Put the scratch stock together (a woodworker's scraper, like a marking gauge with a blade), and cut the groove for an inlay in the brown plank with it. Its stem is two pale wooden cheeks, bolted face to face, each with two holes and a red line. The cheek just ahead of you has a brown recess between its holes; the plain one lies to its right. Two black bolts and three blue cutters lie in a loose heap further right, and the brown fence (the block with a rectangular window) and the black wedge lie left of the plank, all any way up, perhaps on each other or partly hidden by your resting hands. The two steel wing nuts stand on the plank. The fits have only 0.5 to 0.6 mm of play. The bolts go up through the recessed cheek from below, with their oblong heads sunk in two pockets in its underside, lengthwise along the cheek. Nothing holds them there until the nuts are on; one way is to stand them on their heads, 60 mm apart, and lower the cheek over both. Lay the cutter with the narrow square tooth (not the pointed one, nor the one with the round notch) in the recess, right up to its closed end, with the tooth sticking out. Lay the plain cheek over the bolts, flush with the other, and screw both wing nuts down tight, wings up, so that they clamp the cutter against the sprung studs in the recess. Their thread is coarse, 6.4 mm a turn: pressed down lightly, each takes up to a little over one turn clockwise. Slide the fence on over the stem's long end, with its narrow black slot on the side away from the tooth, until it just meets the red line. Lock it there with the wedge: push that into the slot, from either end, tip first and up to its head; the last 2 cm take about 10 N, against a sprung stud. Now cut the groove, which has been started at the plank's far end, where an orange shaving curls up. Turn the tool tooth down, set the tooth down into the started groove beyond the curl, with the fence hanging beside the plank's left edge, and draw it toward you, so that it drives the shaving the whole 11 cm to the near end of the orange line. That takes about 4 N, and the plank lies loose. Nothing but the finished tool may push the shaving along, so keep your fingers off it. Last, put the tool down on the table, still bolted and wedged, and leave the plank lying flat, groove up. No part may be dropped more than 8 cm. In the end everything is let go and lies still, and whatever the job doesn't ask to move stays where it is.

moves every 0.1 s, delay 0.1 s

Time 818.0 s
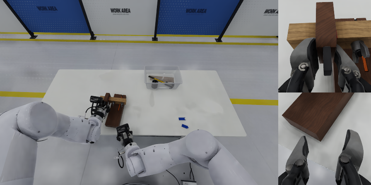C556 R468689310455538581589516542053e555613266 L442677351515534593599500484024e421578277

R498499501
hold
R498498500
R498499499
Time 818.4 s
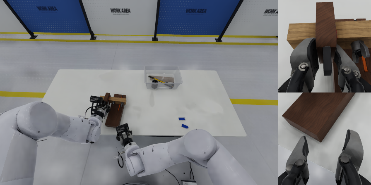C556 R467689311455538581589515543053e553612267 L442677351515534593599500484024e421578277

hold
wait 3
R497504502 L502501515
R494508504 L503502530
R493511505 L504501537502501500490
